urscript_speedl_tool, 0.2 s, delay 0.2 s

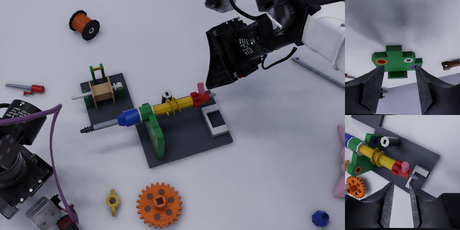R 111 564 383, -59 79 18, 67 36 65, 24. L -287 653 214, -18 98 6, -57 -6 -82, 50. Camera 706, 5 88 47, 100 -5 0

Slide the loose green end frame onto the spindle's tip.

speedl(in_tool([-0.001, 0.001, 0.001, 0.00, 0.00, 0.00]), a=5) # right
rq_move(186) # right
speedl(in_tool([-0.001, -0.010, 0.041, 0.06, 0.01, -0.02]), a=5) # left
rq_move(129) # left
